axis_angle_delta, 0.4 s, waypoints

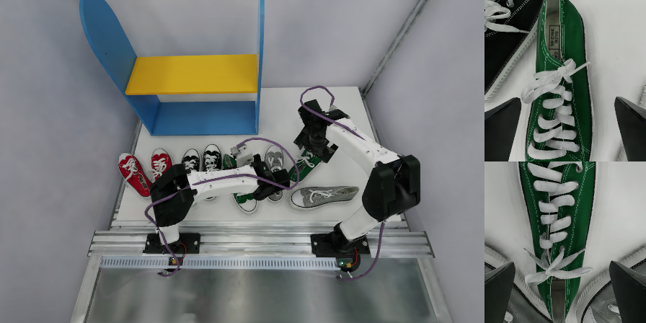R 323 -227 111, 31 -28 -91, -64 -77 2, 86. L 230 49 107, 72 37 -58, 45 -89 -1, 86. Camera -110 24 859, 47 3 -88, 0 -100 -3

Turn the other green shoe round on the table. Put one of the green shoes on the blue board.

right position: 1.7 0.6 -0.8; rotation: 0.38 -0.92 0.02 4.4; gripper: 8.6
left position: 0.7 -1.0 -0.8; rotation: -0.54 -0.81 -0.24 4.1; gripper: 8.6
